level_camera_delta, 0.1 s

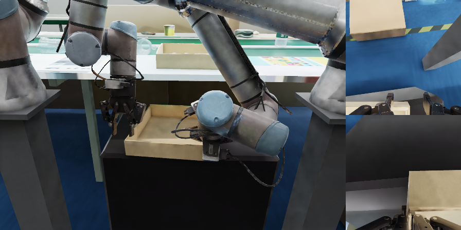R 126 409 698, 12 69 72, -99 0 16, 6. L -152 362 670, -4 97 -24, -99 0 17, 50. Camera 217, 0 41 91, 100 -1 0

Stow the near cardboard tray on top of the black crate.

R501501525500500500494 L497496499500500500501
